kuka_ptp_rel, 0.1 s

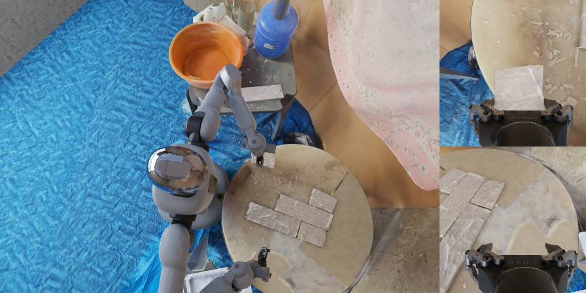R joints 36 6 -95 130 108 -29 39, 429 -294 192, 57 9 -82, 17 -99 1, 102. L joints 51 -21 11 -134 -130 33 -78, 329 235 118, 29 0 -96, -3 -100 -1, 96. Camera 133 -81 1532, -4 23 -97, 98 18 0

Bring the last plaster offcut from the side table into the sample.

L: PTP_REL {A1 -6.19, A2 -3.82, A3 6.69, A4 1.11, A5 -0.30, A6 -2.19, A7 -2.00}
L: GRIP(76.4)
